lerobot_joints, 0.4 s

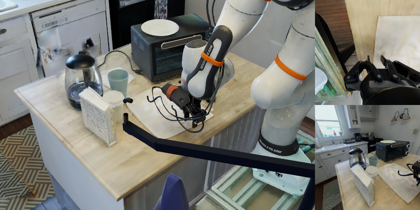R joints -24 -5 38 -170 9 166 107, 318 58 39, 0 -1 -100, 98 -18 0, 46. Camera -313 879 924, 55 -56 -62, -71 -71 0
{"j1.pos": -24.0, "j2.pos": -5.1, "j3.pos": 37.9, "j4.pos": -169.5, "j5.pos": 8.8, "j6.pos": 165.7, "j7.pos": 106.8, "grip.pos": 52}

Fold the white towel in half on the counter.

{"j1.pos": -24.4, "j2.pos": -4.5, "j3.pos": 38.1, "j4.pos": -169.1, "j5.pos": 8.6, "j6.pos": 165.7, "j7.pos": 107.0, "grip.pos": 52}
